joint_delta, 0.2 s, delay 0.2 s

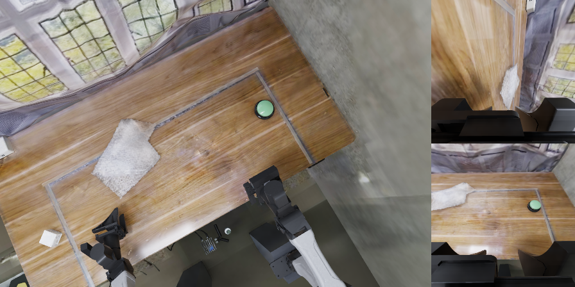R joints 0 74 71 -41 -1 1, 339 -248 209, 72 1 -70, 0 -100 -2, 74. L joints 13 112 58 23 20 -79, 504 268 72, 86 -15 -49, 48 -7 87, 54. Camera 359 -79 1389, 15 -9 -98, -49 -87 0

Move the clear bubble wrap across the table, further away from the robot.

L505378530353531512519
